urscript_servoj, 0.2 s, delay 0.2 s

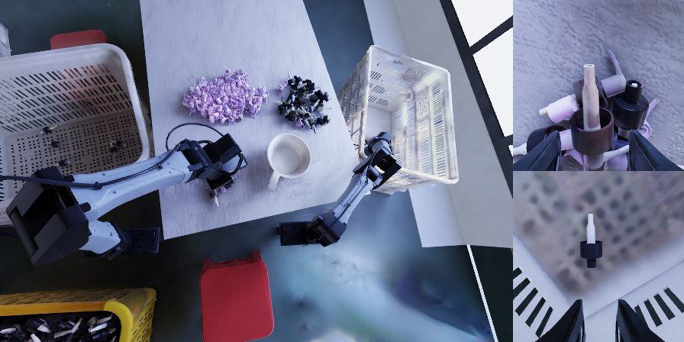R joints -47 184 145 -41 4 -1, 369 -726 172, 8 -18 -98, -73 -68 7, 23. L joints -55 101 69 -44 2 8, 204 3 479, 10 -22 -97, -89 -45 1, 46. Camera 29 -15 1157, 26 -15 -95, -4 -99 14
servoj([-0.8268, 3.2141, 2.5388, -0.7126, 0.0675, -0.0241]) # right
rq_move(196) # right
servoj([-0.9656, 1.7644, 1.2026, -0.7654, 0.0387, 0.1326]) # left
rq_move(137) # left

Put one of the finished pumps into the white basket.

servoj([-0.8266, 3.2091, 2.5358, -0.7103, 0.0675, -0.0240]) # right
rq_move(194) # right
servoj([-0.9604, 1.7926, 1.1586, -0.7026, 0.0330, 0.1308]) # left
rq_move(138) # left
